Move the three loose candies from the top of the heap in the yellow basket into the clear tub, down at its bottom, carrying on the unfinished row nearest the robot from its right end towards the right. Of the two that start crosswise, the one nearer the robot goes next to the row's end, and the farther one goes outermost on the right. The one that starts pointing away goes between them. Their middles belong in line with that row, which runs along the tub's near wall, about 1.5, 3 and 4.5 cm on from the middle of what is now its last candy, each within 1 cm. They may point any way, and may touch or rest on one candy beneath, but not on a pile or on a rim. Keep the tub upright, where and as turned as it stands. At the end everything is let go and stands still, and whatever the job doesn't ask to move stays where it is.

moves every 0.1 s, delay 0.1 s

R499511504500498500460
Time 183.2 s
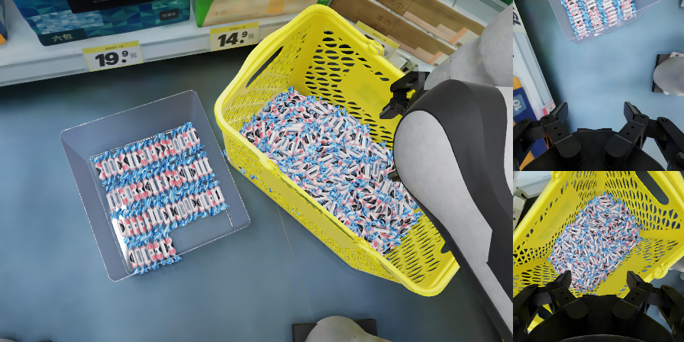C573 R572630294501600500505500400085e576545176 L415630285498600500505500400085e423546167

R498523508500496500460
R496537512500493500460
R495548514499492500460
R494550514498491500462
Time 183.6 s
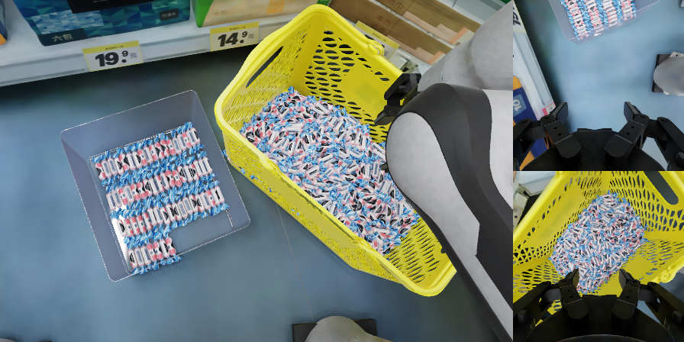C573 R572634297501600501508501400057e576544179 L415630285498600500505500400085e423546167

R494551515498491500472
R494551516499491500482
R495548515499491500491
R495550514499489500500
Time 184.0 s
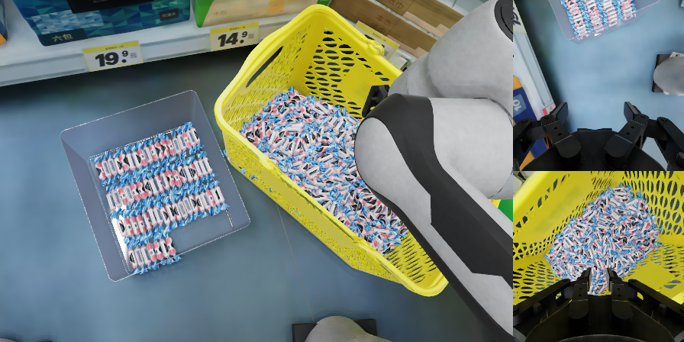C573 R570647301500600501516501401024e576540189 L415630285498600500505500400085e423546167

R496551513499488500500
R496550512499488500500
R498549509498487500500
R498546507498487500500
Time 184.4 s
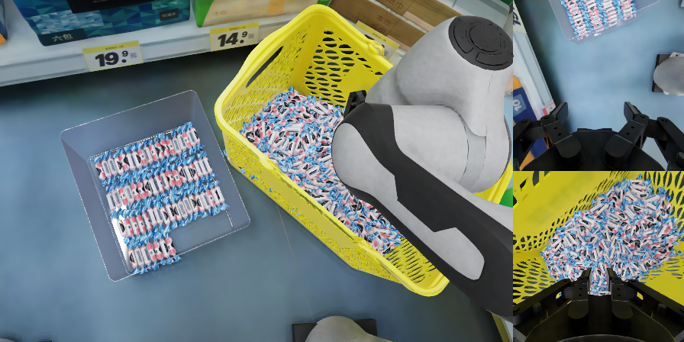C573 R569660305500600501526501403023e576538201 L415630285498600500505500400085e423546167

R499541505499487500500
R500533504499490500500
R500528502500491499500
R500524501500492499500
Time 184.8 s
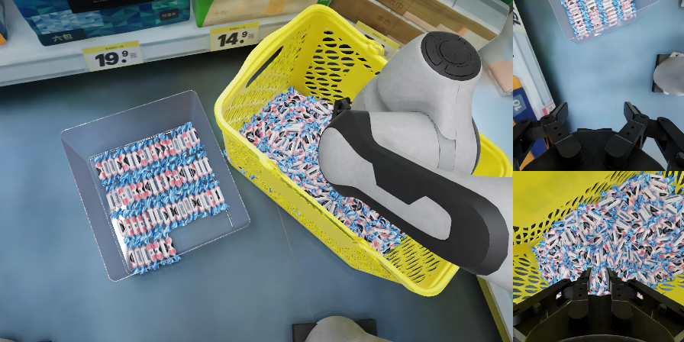C573 R568670306500600500536500407023e575537212 L415630285498600500505500400085e423546167

R500521500500493499500
R501519499500493500500
R501516499500494500500
R501516499500496500500
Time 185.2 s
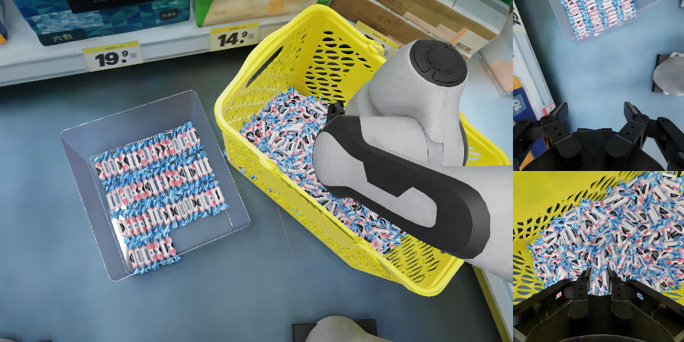C573 R568675307500600500541500409023e575537217 L415630285498600500505500400085e423546167

R501516499
R500516498
R500515498
R500512498
